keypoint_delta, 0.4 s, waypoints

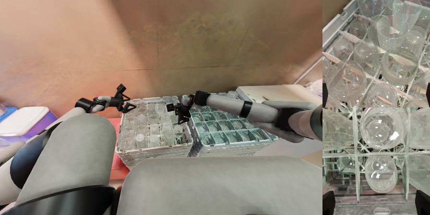R 108 525 414, -28 96 -2, -11 -1 99, 73. L -193 444 478, 70 53 49, 58 -1 -82, 89. Base. Camera 1410, 0 71 70, 100 0 0

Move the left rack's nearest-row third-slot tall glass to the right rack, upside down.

R423489410478495497491495507 L500500500503500496498500503
